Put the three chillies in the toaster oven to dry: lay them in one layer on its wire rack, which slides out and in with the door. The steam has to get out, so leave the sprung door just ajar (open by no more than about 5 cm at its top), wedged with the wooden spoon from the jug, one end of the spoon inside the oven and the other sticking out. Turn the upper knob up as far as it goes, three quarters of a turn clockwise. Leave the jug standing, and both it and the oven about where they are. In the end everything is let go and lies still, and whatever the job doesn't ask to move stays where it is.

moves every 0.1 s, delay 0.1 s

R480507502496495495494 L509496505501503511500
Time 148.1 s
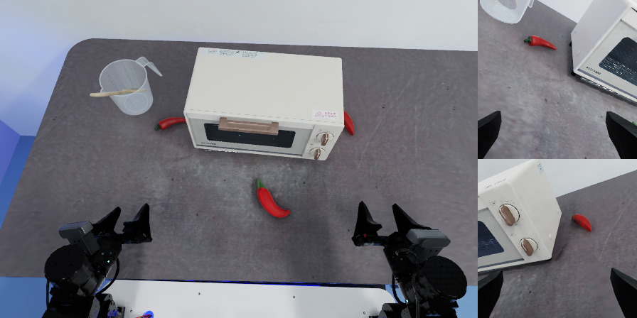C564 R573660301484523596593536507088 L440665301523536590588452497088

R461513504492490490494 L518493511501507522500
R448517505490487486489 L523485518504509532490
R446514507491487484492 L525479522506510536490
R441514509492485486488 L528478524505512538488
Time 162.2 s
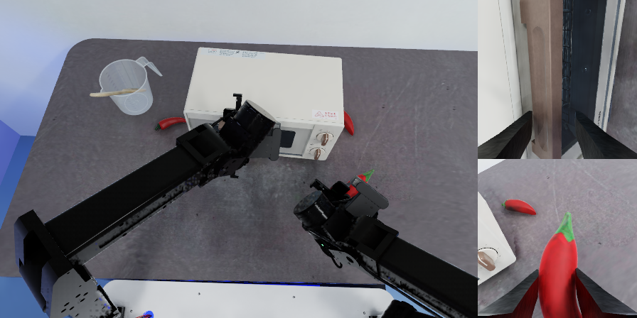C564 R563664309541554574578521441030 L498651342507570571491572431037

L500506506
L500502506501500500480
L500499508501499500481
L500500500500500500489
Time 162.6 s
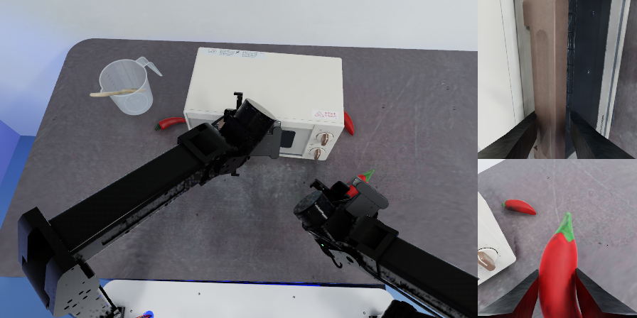C564 R563664309541554574578521441030 L498651343507569572492572431026

L500500500500500500494
L500501501500500500494
L500501501500500500494
L499502491508500500504
L498504481516500499500
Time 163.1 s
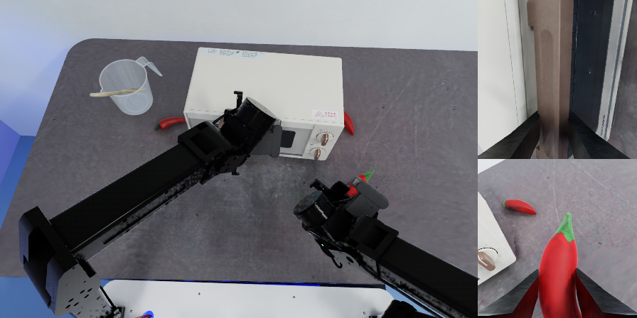C564 R563664309541554574578521441030 L498651344507569572492572431024

L496507474522500499500
L496510472525500499500
L496513472526499498500
L496515473526499498500
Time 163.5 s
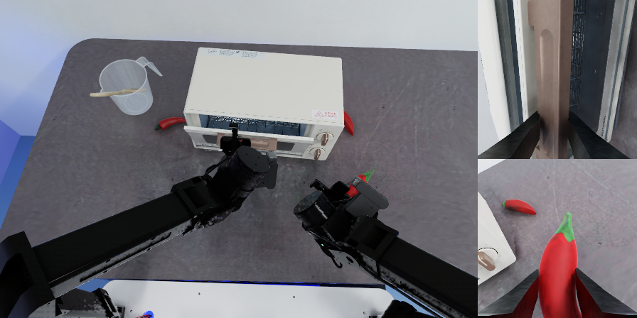C564 R563664309541554574578521441030 L497653334510544589495590456024

L496514478522499499500
L497513482519500499500
L498508484511501500536
L498502483505501500536
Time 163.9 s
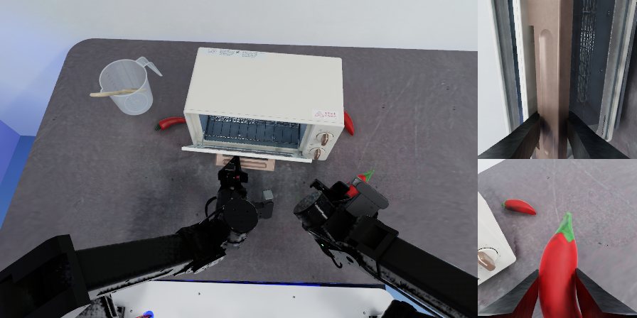C564 R563664309541554574578521441030 L496659325510519598497598481029

L498495489503500499525
L497492494503498499506
L496496499500498500500
L496498501498499501500
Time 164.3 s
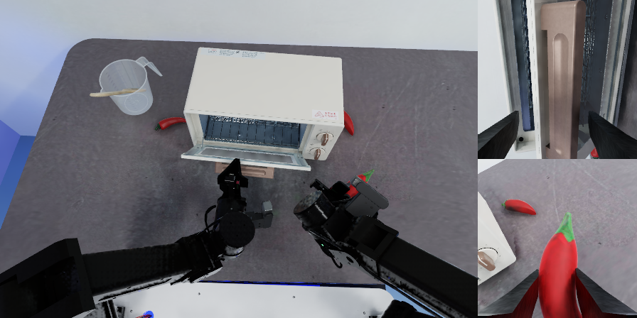C564 R563664309541554574578521441030 L496658322512516598497599484059

L497509500492499500500
L497518498487499500500
L497529493484499501500
L496534489483499501500
